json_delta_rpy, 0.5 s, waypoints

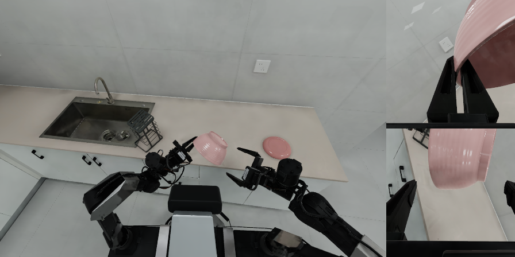R 204 -137 361, 62 75 -24, 69 -37 63, 91. L 308 4 356, 58 -75 33, -53 -65 -54, 5. Camera -97 -12 903, 64 4 -76, 4 -100 -2

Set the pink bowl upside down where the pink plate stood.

{"right": {"position": {"x": 34.4, "y": 38.6, "z": -10.0}, "rotation": {"roll": -0.8, "pitch": -0.2, "yaw": -0.2}, "grip": 1.00}, "left": {"position": {"x": 0.2, "y": 1.9, "z": 1.8}, "rotation": {"roll": 0.0, "pitch": -0.4, "yaw": 0.1}, "grip": 0.00}}
